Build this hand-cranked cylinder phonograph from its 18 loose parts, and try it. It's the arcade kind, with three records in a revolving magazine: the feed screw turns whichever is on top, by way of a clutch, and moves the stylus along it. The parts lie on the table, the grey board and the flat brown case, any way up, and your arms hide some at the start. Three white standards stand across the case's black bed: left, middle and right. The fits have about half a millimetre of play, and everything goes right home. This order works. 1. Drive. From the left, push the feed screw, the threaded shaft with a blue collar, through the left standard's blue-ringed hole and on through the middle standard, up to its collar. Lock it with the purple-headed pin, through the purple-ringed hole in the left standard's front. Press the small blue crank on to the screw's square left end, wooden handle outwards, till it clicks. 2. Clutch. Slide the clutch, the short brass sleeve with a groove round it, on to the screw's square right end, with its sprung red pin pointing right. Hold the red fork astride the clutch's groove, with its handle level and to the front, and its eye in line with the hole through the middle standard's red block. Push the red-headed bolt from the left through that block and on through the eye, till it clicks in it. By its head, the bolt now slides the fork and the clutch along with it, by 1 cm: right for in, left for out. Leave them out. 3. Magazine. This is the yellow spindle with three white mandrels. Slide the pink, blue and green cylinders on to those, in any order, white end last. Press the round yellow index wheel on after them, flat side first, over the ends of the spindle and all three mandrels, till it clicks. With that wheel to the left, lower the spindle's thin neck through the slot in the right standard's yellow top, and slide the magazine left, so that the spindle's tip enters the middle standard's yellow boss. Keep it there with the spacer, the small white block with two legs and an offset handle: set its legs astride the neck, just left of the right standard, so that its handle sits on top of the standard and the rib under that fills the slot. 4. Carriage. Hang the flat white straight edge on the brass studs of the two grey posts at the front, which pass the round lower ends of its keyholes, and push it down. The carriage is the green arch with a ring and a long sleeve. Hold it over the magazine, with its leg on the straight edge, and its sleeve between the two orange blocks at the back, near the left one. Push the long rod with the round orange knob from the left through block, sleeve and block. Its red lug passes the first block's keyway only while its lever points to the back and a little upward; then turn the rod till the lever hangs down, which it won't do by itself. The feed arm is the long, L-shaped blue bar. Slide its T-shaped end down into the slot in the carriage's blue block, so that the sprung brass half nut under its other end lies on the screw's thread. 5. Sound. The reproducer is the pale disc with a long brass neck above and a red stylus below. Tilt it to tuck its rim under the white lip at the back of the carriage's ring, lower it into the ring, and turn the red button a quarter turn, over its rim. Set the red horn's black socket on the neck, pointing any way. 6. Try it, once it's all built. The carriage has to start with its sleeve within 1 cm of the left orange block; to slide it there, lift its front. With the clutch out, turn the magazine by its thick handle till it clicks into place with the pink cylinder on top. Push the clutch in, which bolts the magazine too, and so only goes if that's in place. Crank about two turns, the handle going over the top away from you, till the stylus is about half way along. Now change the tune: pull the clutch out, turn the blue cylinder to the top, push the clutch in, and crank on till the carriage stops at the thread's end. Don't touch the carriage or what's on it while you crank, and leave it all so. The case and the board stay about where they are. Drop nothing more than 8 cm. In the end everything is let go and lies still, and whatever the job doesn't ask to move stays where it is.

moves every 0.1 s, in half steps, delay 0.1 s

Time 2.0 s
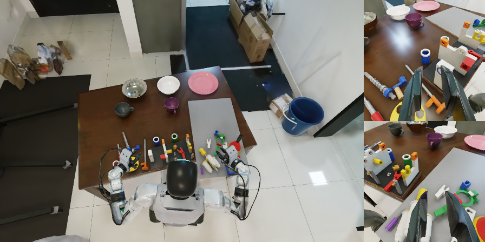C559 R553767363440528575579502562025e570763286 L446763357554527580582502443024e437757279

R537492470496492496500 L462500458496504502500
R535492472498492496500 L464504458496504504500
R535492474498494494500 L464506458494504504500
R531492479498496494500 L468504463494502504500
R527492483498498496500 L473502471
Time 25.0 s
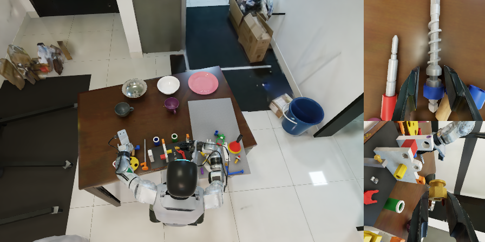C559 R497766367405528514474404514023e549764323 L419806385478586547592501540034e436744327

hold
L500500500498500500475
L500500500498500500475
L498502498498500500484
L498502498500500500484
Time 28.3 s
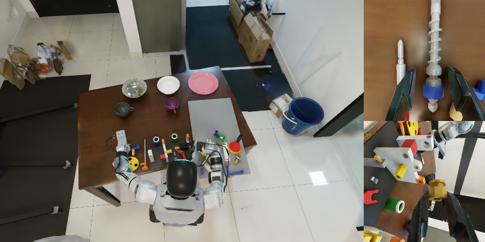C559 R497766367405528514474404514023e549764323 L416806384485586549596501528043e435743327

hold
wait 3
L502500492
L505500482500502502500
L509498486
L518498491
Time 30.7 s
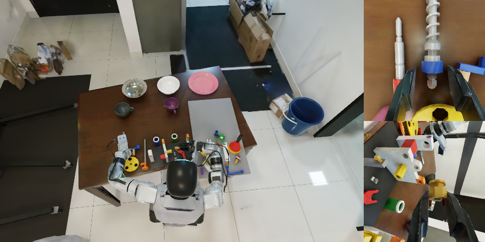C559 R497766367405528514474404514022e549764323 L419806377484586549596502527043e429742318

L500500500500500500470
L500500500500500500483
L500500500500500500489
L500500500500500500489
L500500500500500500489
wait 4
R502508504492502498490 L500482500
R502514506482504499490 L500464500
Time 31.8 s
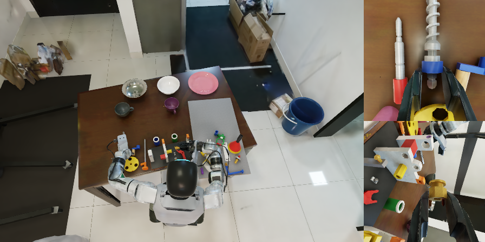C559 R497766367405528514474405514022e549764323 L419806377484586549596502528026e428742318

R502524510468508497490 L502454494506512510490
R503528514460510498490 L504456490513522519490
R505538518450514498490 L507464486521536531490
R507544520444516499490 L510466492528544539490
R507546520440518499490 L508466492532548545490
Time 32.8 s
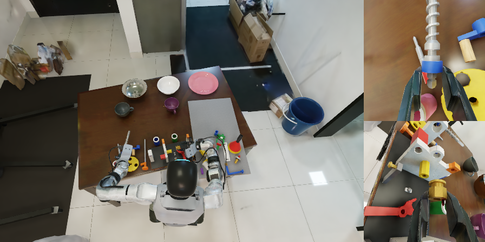C559 R498781372408539509480437575022e546762326 L417794368480559578589544489026e421733301

R474502495 L507470480530552547490
R488502499e506498500 L503472476530550549490
Re512494501 L505476474528550547490e501512474
R496498498 L505480472528550547490
R494492500 L505480472526548547490
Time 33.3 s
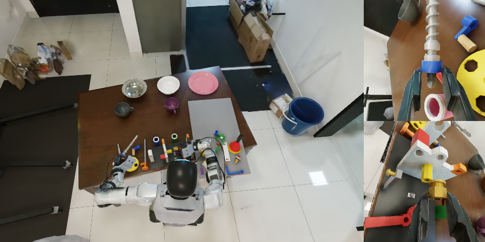C559 R495783372409541508481440578022e546763325 L418788363495535594561575475026e421734296

R496492502 L503478472528548549490
R498494502 L502484466524546547490
R500496502 L502488464522546545490
L502492466518542541490
L500498464516536537490
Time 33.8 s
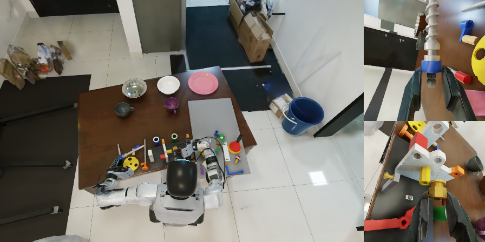C559 R494782372409540508481439577022e546763326 L418782359518516597527594479026e422738295

L499502468509526530490
L497504472507520524490
L497506480501512514490
L495508486498506506490
L497510488
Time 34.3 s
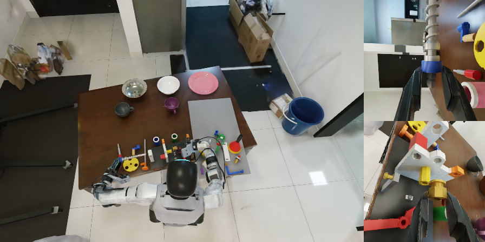C559 R494782372409540508481439577022e546762326 L419780355535510593503599488026e423740298

L496508490
L498510490
L498508492
L498508492
L498504494
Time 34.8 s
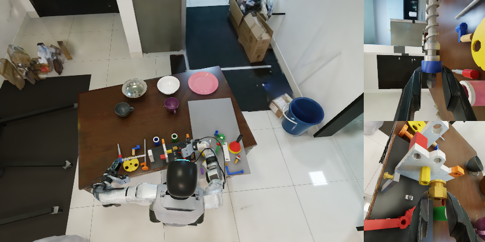C559 R494782372409540508481439577022e546762326 L419781354536511593503599487026e423740298

hold
hold
hold
hold
L506498504502498502490
L512494507502496504490
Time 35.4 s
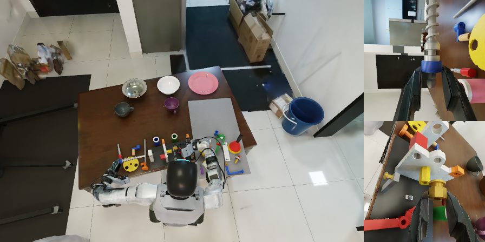C559 R494782372409540508481439577022e546762326 L418781353535513593502599486026e423740298

L519492511504496502490
L521490515
L523492515
L521494513
L521494511
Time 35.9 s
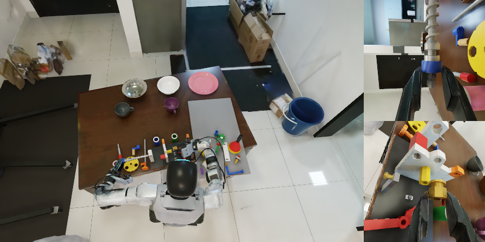C559 R494782372409540508481439577022e546762326 L422781354534513593501599486026e422738295

L521494511
L523494511
L523496511
L523496511
L523496511
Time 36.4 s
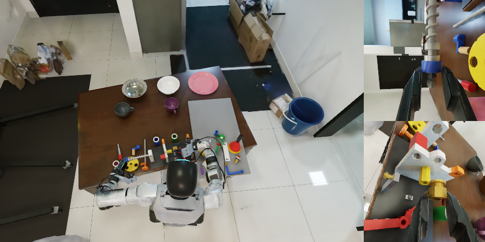C559 R494782372409540508481439577022e546762326 L427781356534512593501599487026e422736294

L523496511
L522496509
L522494509
L522494509
L525496511
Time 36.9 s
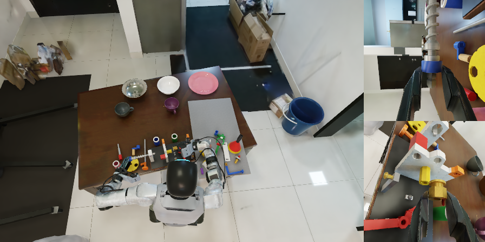C559 R494782372409540508481439577022e546762326 L432781357533512593501599487026e421736294

L525496511
L524496509
L524496509
L526496509
L533498511
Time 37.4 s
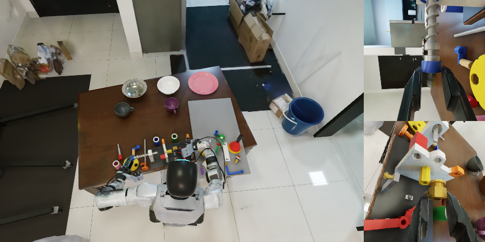C559 R494782372409540508481439577022e546762326 L435781358532512594499599487026e421735294

L532498509
L532498509
L540498508500502492490
L546498510500506490490
L540498508500504494490
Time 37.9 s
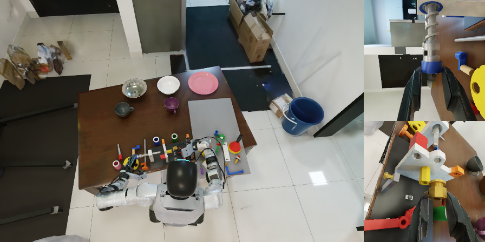C559 R494782372409540508481439577022e546762326 L440781360531512594500599487026e422736293

L532498507
L534498506
L534498506
L534498506
L534496506
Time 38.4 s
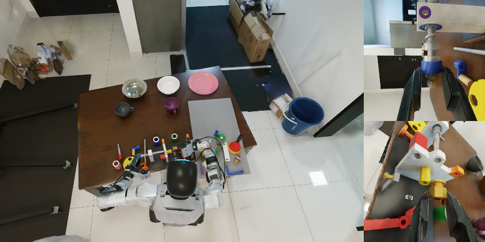C559 R494782372409540508481439577022e546762326 L445781361531512594501599487026e422738293

L536498506
L536498506
L536498506
L534498504
L526498503
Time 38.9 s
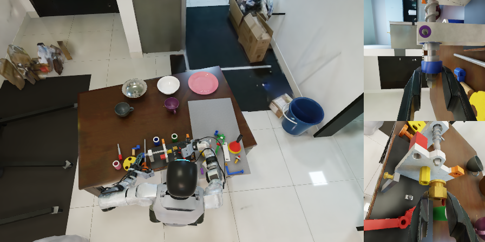C559 R494782372409540508481439577022e546762326 L449781362531511594501599488026e423740294

L532496505500506496490
L536498504498506494490
L540498506498508494490
L500500500500500500490
hold
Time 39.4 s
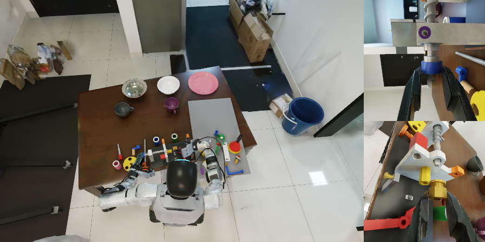C559 R494782372409540508481439577022e546762326 L449781363528511595499599489026e423741293

hold
L504500502
L504500502
L512498501498504498490
L520496501498508494490
L516498499496508494490
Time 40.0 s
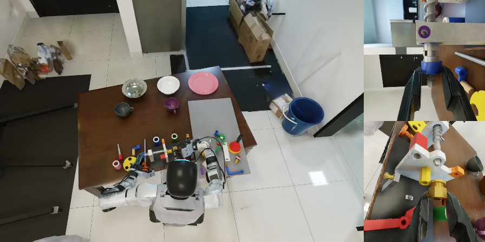C559 R494782372409540508481439577022e546762326 L449781363529511595499599488026e423741293

L514500497496506496490
L516494501500506494490
L518486507504504492490
L518486507504504492490
L524484505506506492490
L530480505506508490490
L530486501504510490490
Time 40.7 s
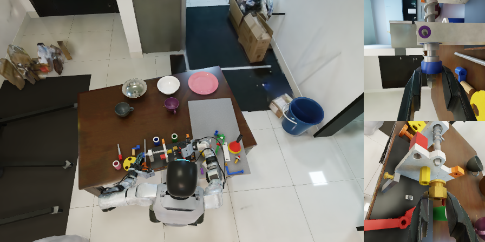C559 R494782372409540508481439577022e546762326 L449781363530512595499599487026e423740293

L532494497500512490490
L526500495498510492490
L522504495496508494490
L522498497498508494490
L522492501502506492490
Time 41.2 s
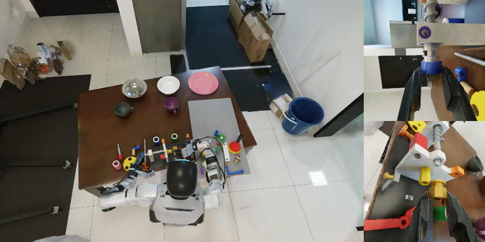C559 R494782372409540508481439577022e546762326 L449781363530512595499599487026e423740293

L528494503502506494490
L532498505500504496490
L536498506500502496490
L540500508
L500500500500500500490
L500500500500500500490
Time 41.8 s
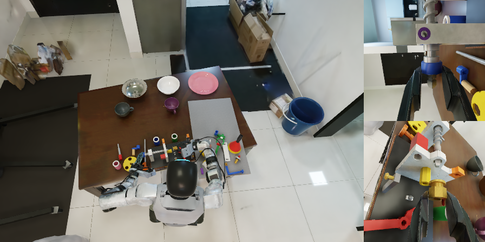C559 R494782372409540508481439577022e546762326 L449781363526511596497599489026e423741293

hold
hold
L508500500498504496490
L510498500498506494490
L514496497498510492490
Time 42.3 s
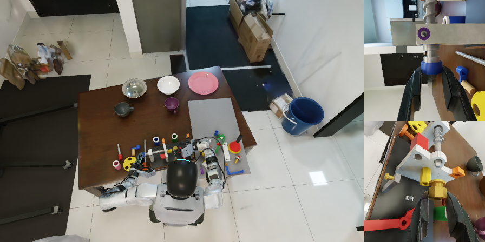C559 R494782372409540508481439577022e546762326 L449781363527512596498599488026e423741293

L516496497498512490490
L514498497498508492490
L512502495496506494490
L514494499500504492490
L516486505504504492490
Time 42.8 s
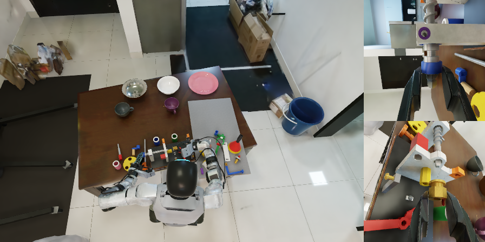C559 R494782372409540508481439577022e546762326 L449781363530513594498599487026e423740294

L522482505506506490490
L528480503507508488490
L528486499504508490490
L530492495502510490490
L530492495502510490490
L526498493500508492490
L522502493498506494490
L520502493498506494490
L520498495500506492490
L520492499502506492490
L520494499502506492490
L520494499502506492490
L520494499502506492490
L520494499502506492490
L520494499502506492490
L520494499502506492490
L520494499500506492490
L520494499502506492490
L520494499502506492490
L520494499502506492490
L524488501504508492490
L526482505506508490490
L534482502505510488490
L540480498505514486490
L534490494502512490490
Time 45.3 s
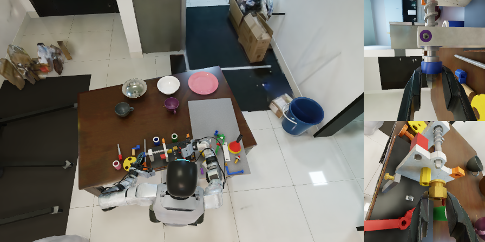C559 R494782372409540508481439577022e546762326 L451781363531512594500599487026e423740294

L526500489498510494490
L524500489500510494490
L518500491498506494490
L512502493498504496490
L512502493498504496490
L514496497500504494490
L514488501504504494490
L516490499504504492490
L520490497502506492490
L520490497502506492490
L520490495502506492490
L518490495502506492490
L518490497504506492490
L518492497504506492490
L518492497504506492490
L518490497502506492490
L518490495502506494490
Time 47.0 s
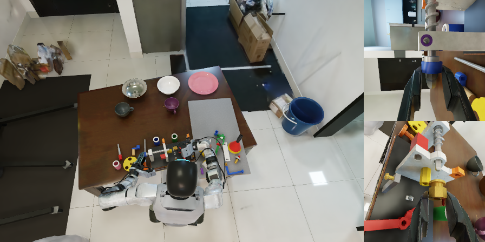C559 R494782372409540508481439577022e546762326 L451781363533512594500599487026e423741294

L520496499502504496490
L522500503500500496490
L522502505
L518498503
L518496501500504498490
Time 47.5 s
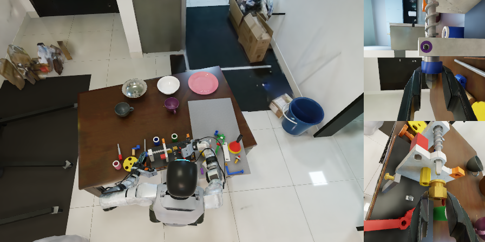C559 R494782372409540508481439577022e546762326 L453781364532512594501599487026e423742294

L518494499502504496490
L522494499502506494490
L518494499502506494490
L516494499502506496490
L516496499502506496490
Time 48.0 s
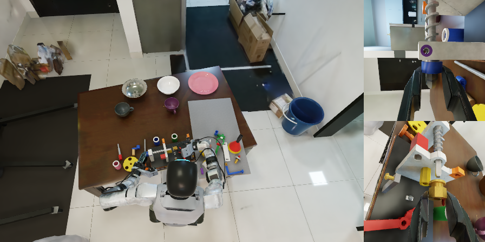C559 R494782372409540508481439577022e546762326 L454781364533512594501599487026e423742294

L516496499502504496490
L514494497502504496490
L512494497
L512496497
L510496498
L510496498
L508496498
R496500500498500502490 L508496498
R492498500 L508496500
R486498499 L508496498
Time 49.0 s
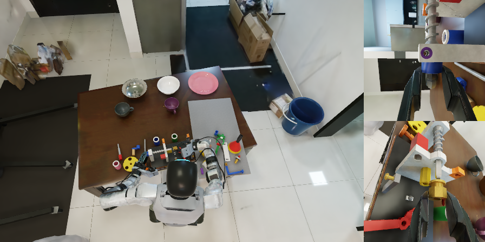C559 R494782372409540508481440577022e546762326 L455781364533512594501599487026e423742294

R482498497 L508496498
R480500497 L510496498
R480504495 L508496498
R480506493 L508496500
R478502493 L508496500
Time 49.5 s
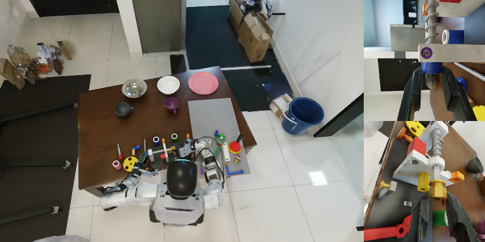C559 R491782372409540508481440578022e544763326 L455781364533512594501599487026e423742294

R478502493 L508496498
R480502493 L508496498
R480502493 L508496500
R480502493 L508496500
R484502495 L508496500
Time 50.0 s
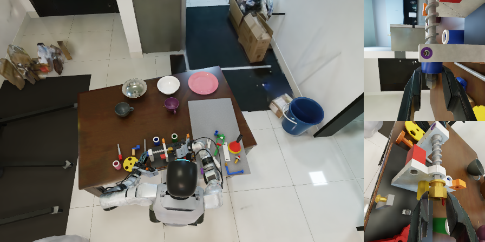C559 R487782371409540508481440578022e543764325 L455781364533512594501599487026e423742294

R488500495500500502490 L514494499502504494490
R488498495 L520492499502506494490
R488498493500498504490 L520492499502506494490
R486496491 L518492499502506494490
R488496493 L518492499502506494490
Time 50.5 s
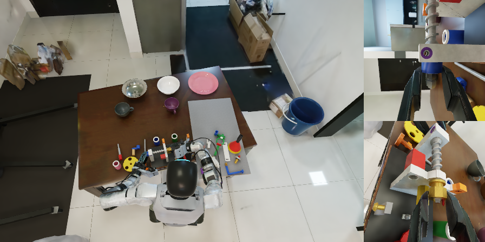C559 R485782370408539509482440578022e542764324 L455781364533511594501599487026e423742294

R490496492 L518492499502506494490
R490496492 L518492499502506494490
R490496492 L518492499502506494490
R490496492 L518492499502506494490
R492496492 L518492499502506494490
R492496494 L518492499502506494490
R494496494 L518492499502506494490
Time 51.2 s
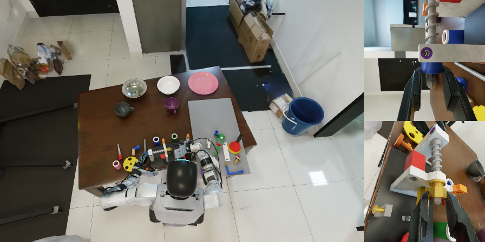C559 R484782370408539509482440578022e542765324 L455781364533511594501599487026e423742294

R494496494 L518492499502506494490
R494496494 L518492499502506494490
R496498496 L514496499500504496490
R498500498500498500490 L508498500500502498490
L506500500
R498498498500500500517 L506498500500502498517
R498500498500500500517 L506498500500502498517
R502502502498502500512 L500498502500498500511
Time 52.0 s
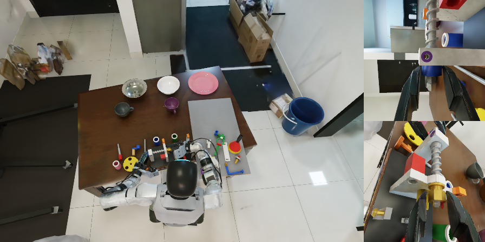C559 R483781369408537508482439577032e541765324 L456781364535511593502599487035e423742294

R510510506496504496500 L496498504
R508508504 L496498504
R506504504 L498500502
R504502502 L498500502
hold
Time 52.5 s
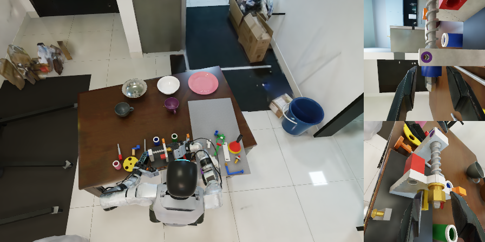C559 R484781370408538508482440578038e542765324 L456781364534512593502599487041e423742294

hold
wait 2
R518494499 L491496484
R536486496 L487494469
R548482494510496492500 L472496461496490492500
R546484490519490485500 L462498466491482484500
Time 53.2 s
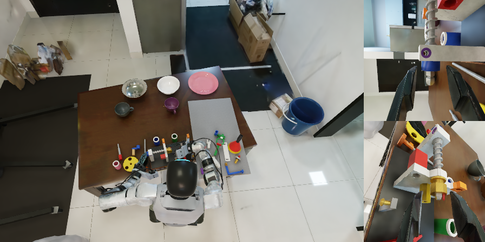C559 R488781369409540508481440578038e544765323 L455780360534512593503599486041e423741293

R535496486533484470500 L455506484483470473500
R525506483540480462500 L452510500476462465500
R521518481546478452500 L448516510472454461500
R521522481546478450500 L448520510468452459500
R521522483546478450500e530488497 L446520510468452459500
